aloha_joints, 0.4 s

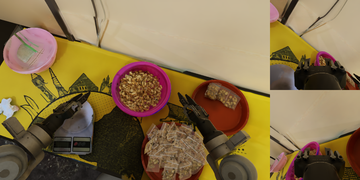R joints -84 69 30 113 62 -31 1, 505 -169 126, 85 43 -30, 12 -72 -68, 51. L joints 96 -33 -30 -123 -97 10 -15, 471 202 157, 81 -42 -41, -5 -75 66, 51. Camera 296 7 757, 33 2 -95, 8 -100 1
[1.679, -0.582, -0.528, -2.154, -1.692, 0.181, -0.255, 0.50, -1.459, 1.210, 0.522, 1.980, 1.084, -0.536, 0.019, 0.50]

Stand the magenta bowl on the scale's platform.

[1.468, -0.696, -0.357, -2.087, -1.728, 0.204, -0.344, 0.49, -1.326, 1.164, 0.447, 1.898, 1.248, -0.558, 0.095, 0.49]
